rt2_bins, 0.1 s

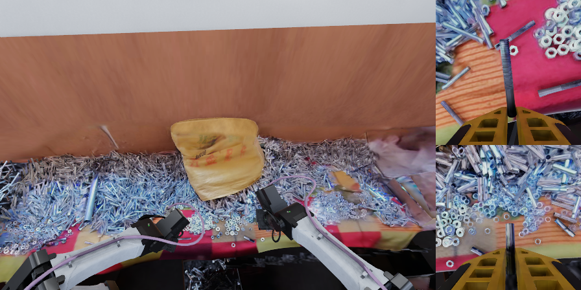R 284 -182 443, 43 2 -90, 8 -100 2, 8. L 221 183 383, 41 11 -91, -20 -96 -20, 7. Camera -63 -19 1189, 69 3 -73, 6 -100 1

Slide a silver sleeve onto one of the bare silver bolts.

0 129 135 131 128 132 139 255 130 122 129 133 118 118 255
